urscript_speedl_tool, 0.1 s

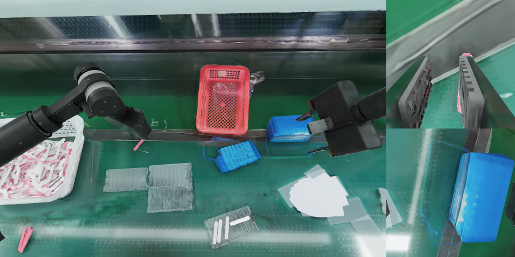R 280 493 289, -27 94 22, -20 -28 94, 80. L -200 589 356, 7 99 10, 87 -1 -50, 18. Camera 619, -3 84 53, 100 4 0

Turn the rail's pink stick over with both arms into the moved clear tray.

speedl(in_tool([0.000, 0.000, 0.000, 0.00, 0.00, 0.00]), a=5) # right
rq_move(0) # right
speedl(in_tool([0.021, 0.039, -0.002, 0.00, 0.07, 0.06]), a=5) # left
rq_move(195) # left
